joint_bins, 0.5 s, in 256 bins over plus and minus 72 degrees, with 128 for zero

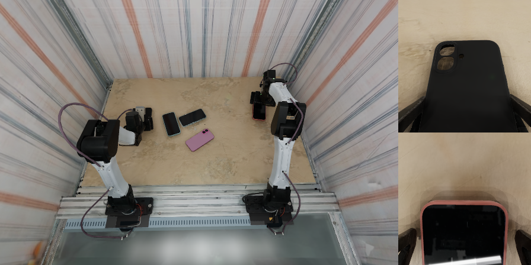R joints -6 143 122 -50 2 6, 554 -367 17, 31 -8 -95, -20 -98 1, 92. L joints -1 112 41 38 -2 -1, 456 304 13, 83 2 -55, 2 -100 0, 75. Camera -114 -2 849, 50 0 -87, -1 -100 0

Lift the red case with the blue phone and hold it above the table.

128 128 127 128 128 128 254 128 128 128 128 128 128 151
